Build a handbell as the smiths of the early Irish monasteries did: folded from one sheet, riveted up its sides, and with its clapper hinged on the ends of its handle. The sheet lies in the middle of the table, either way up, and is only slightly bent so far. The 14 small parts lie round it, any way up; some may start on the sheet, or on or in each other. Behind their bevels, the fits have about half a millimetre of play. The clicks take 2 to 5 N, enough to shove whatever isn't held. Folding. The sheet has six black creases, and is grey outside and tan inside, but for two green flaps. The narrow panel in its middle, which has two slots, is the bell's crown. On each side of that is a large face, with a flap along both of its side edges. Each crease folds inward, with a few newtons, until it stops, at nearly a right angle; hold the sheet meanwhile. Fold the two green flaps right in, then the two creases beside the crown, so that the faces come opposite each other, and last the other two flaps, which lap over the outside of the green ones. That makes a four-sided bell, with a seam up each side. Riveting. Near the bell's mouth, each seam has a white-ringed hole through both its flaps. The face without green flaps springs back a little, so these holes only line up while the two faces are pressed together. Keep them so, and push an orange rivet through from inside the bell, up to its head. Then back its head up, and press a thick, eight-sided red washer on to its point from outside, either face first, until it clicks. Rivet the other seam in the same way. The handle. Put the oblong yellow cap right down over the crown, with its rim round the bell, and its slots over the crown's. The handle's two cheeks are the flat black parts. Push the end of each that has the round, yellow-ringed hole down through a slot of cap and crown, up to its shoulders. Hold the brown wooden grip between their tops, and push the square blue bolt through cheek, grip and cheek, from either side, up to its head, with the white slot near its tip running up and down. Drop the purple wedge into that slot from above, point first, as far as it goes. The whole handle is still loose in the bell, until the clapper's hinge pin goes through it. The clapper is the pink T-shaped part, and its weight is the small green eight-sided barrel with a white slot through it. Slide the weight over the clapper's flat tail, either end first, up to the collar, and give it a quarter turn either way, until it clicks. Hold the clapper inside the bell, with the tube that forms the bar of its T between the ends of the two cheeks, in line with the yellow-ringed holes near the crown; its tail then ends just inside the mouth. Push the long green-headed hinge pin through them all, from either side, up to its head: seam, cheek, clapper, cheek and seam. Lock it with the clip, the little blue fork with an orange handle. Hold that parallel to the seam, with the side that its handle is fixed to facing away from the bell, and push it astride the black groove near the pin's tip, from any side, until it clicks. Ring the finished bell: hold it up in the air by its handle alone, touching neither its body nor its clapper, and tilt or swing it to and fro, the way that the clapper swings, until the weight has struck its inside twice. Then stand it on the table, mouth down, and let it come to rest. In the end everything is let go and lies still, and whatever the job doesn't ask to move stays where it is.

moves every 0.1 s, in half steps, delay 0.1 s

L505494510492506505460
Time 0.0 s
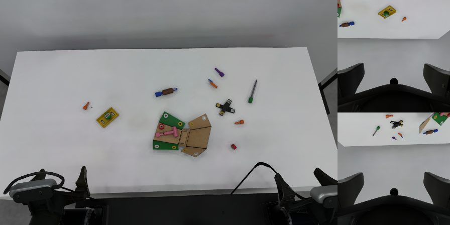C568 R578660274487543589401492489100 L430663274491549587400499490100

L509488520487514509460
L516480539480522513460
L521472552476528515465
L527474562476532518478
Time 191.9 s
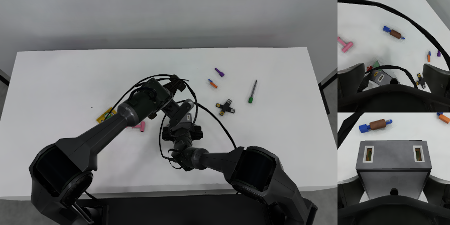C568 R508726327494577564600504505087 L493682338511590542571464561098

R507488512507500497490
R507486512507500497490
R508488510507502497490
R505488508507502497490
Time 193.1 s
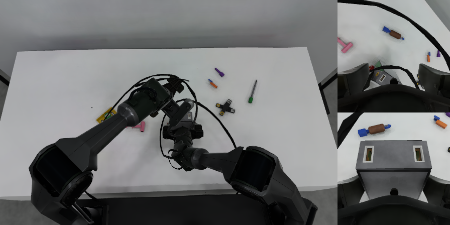C568 R509726328495574567600502505087 L492682339510590543571463560074

R497530501 L445546519499490513477
R498522499 L434556517499490516490
R500520500 L428562520498490518500
R500516500 L420564520499490521500
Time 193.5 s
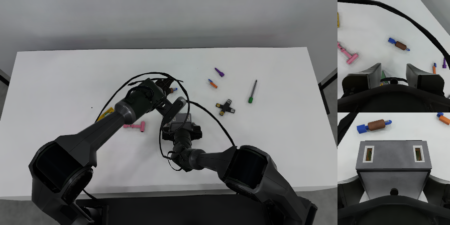C568 R508730329495574567600502505087 L484687342503589545570466562041

R500512500 L418564516499490521500
R500508500 L418562514499490521500
R500506500500500500514 L418564509497492519500
R501506498500500500513 L417564506495492518500
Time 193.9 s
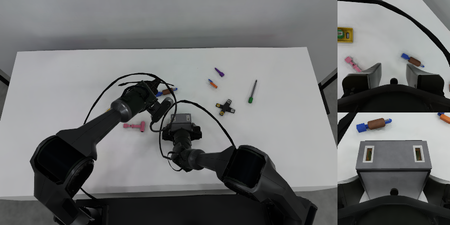C568 R508731329495574567600503505087 L471694346491588546570472566041

R501506498498500499510 L418564502495494518500
R502510497 L418564498495494518500
R502510494 L416566494494494517500
R503510495 L418564490494496517500
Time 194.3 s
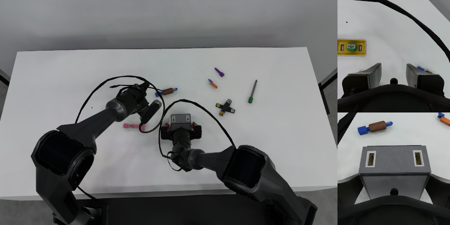C568 R508730329495573568600503505098 L459702347482587546570479568041

R503494485 L420566484492498516500
R503476476 L420566480490498515500
R503462469 L421566478489498514500
R504454467 L425566473487498513500
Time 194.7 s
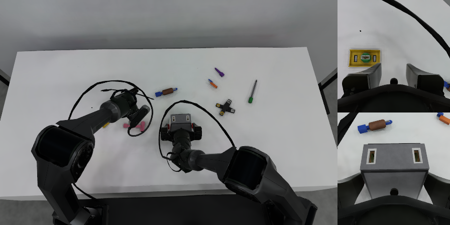C568 R508729327495574567600503505098 L447711347475586543571486569041

R508456472 L434562470488500511500
R511462476 L444558469489500510500
R510468480 L452550471490500508500
R510478485 L465538477491500506500
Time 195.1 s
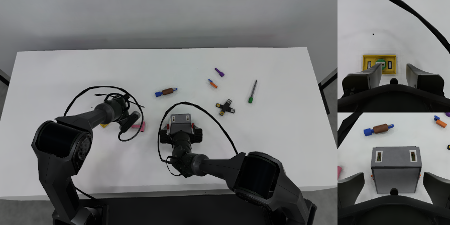C568 R507721323494574567600504505098 L438719344471587540572492569041

R508488491 L472536480492500505500
R510494495 L476534482492498505500
R509496497 L479536482492498505500
R508496498 L479534482491498503500
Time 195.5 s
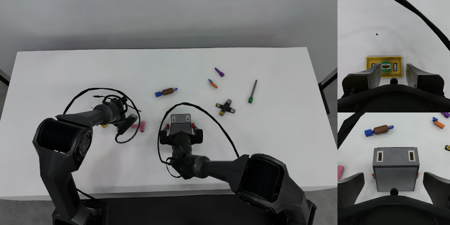C568 R507720322494574567600503505098 L435722343470587539572494569041

R508496498 L480532483492498502500
R508496498 L480530483493500503500
R506498499 L480530483493500503500
L481528481493498503500
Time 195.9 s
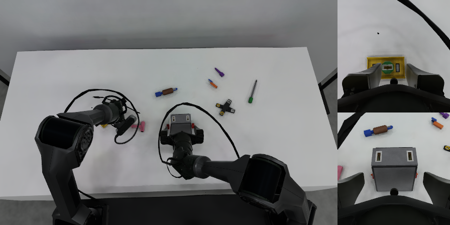C568 R508720322495574567600503505098 L434725343470587539573495569041

L486522481493498503500
L489518481493498503500
L489516481493498503500
L487516482493498503500
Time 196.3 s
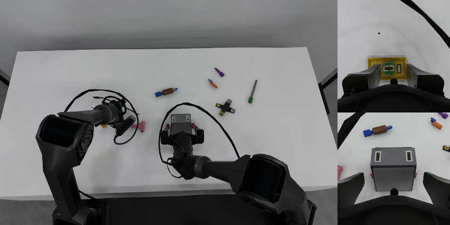C568 R508719322495574567600503505098 L433726343470587538572495569041

L487516482493498503500
L491512485
L492506490
L496502495
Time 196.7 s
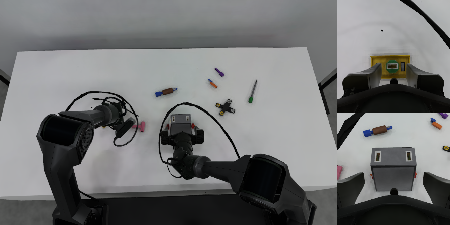C568 R508719322495574567600503505098 L432728341469588536572497569041

L497500498
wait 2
L495520504
L492540512500498500500
L491542513
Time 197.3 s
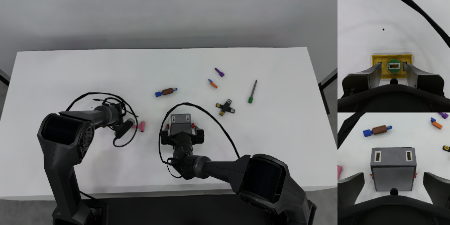C568 R508719322495574567600503505098 L431730341468588535572499569041

L496534521
L501520524507500497500
L503514521
L507504519
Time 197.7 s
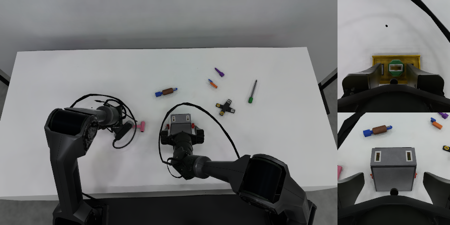C568 R508719322495574567600503505098 L429737341467588534571500570041

L508498517
L507498514
L509498513
L509498513502502497460
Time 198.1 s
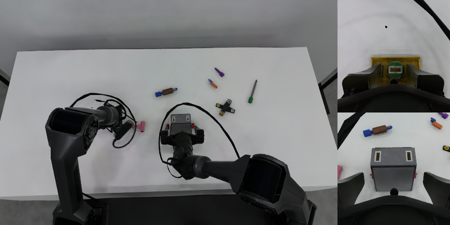C568 R508719322495574567600503505098 L429737342467588534571499570041

L509498513502502497460
L506498509502500497474
L505498508501500498474
L502498504500500500474
